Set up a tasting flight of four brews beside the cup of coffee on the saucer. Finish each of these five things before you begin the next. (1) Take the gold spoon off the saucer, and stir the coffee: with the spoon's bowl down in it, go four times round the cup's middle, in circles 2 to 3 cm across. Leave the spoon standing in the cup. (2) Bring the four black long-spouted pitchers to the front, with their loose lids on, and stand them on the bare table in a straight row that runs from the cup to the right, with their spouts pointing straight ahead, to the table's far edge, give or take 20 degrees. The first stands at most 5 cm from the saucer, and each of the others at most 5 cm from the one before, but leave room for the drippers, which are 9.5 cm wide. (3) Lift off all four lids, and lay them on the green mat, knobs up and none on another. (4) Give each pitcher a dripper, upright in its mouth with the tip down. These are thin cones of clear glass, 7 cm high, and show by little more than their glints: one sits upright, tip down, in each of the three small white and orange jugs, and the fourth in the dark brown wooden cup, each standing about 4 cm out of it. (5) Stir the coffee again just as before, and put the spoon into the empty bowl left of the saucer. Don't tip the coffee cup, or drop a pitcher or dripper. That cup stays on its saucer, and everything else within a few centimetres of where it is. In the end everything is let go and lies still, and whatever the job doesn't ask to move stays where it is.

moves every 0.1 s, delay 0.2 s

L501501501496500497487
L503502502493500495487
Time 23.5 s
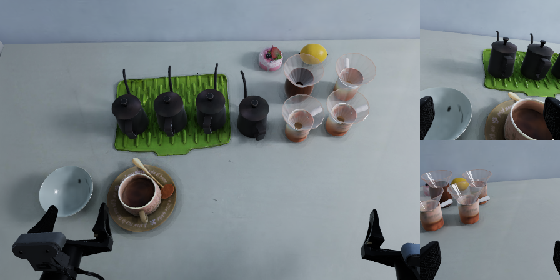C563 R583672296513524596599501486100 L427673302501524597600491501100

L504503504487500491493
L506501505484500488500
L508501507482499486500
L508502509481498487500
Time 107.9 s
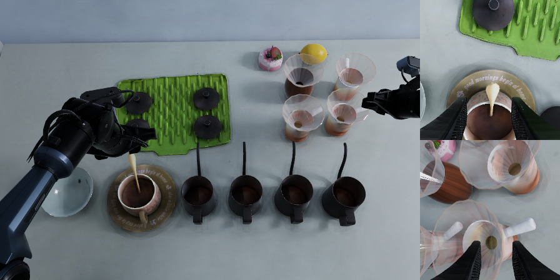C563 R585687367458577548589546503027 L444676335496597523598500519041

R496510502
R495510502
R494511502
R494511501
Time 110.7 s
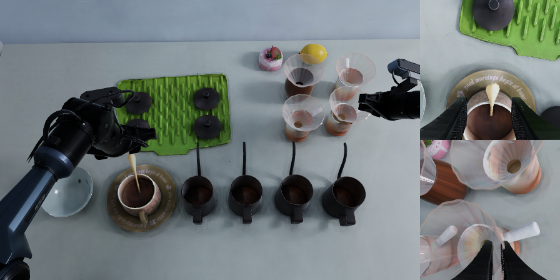C563 R583685369459578547589546502007 L444676335496597523598500519041

R499456489
R490464481
R480476474
R473486470
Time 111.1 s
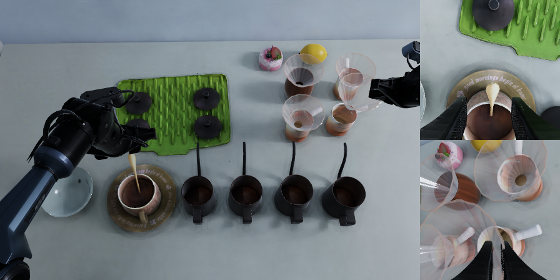C563 R583672366460578548589545501007 L444676335496597523598500519041

R468493469
R470494471
R471494474
R471493476
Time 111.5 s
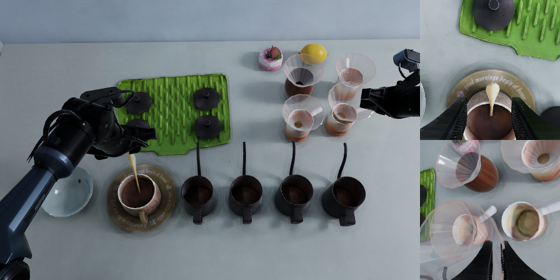C563 R573671357458578546589546502007 L444676335496597523598500519041

R469494477
R468494478
R468495479502502500494
R467496480
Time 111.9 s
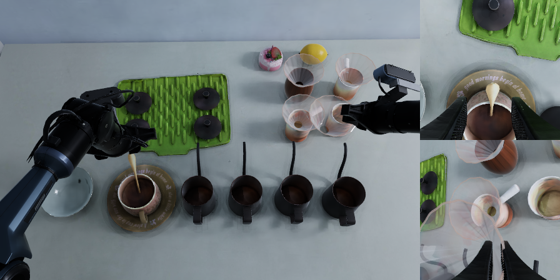C563 R562671348458578546589546503007 L444676335496597523598500519041

R467496481
R467496482
R466496483
R466496484502502500494
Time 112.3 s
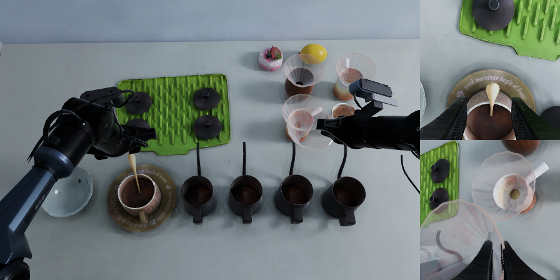C563 R550671341458579546589546502007 L444676335496597523598500519041

R466497484502502501494
R466496485503502501494
R465496485503502501494
R465496485503502500494
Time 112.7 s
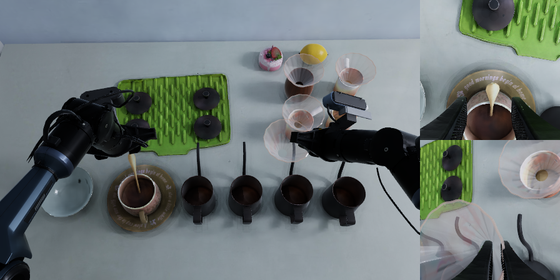C563 R536672334458579545589546501007 L444676335496597523598500519041

R465495485503502500494
R465495485503501501494
R465495486503501501494
R464495486503501501494
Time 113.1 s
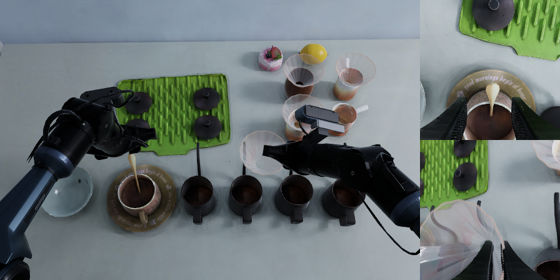C563 R525673329460580545589545501007 L444676335496597523598500519041

R463496487503501501494
R461496489503502502494
R459495491503501502494
R460494493503501503494
